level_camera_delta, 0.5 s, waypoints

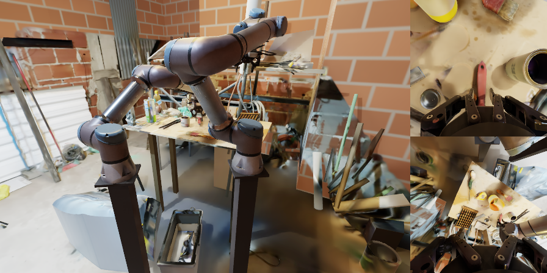R 227 102 1209, -6 88 48, -100 -3 -8, 87. L -53 503 1530, 0 100 0, -100 0 -5, 44. Camera 1443, 0 39 92, 100 1 0

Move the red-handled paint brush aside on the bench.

L499512499500501501466
